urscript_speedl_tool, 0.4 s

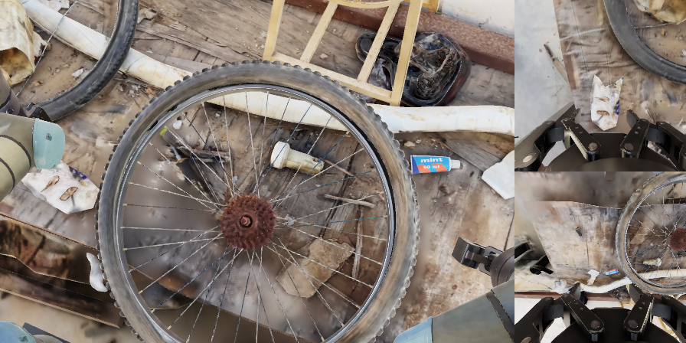R 340 771 261, 22 86 45, -92 3 39, 87. L -470 1070 590, 0 100 0, 54 0 84, 84. Camera 1218, 0 89 46, 100 0 0

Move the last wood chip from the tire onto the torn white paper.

speedl(in_tool([0.000, 0.000, 0.000, 0.00, 0.00, 0.00]), a=5) # right
rq_move(0) # right
speedl(in_tool([-0.001, -0.001, -0.023, 0.00, 0.00, 0.00]), a=5) # left
rq_move(0) # left
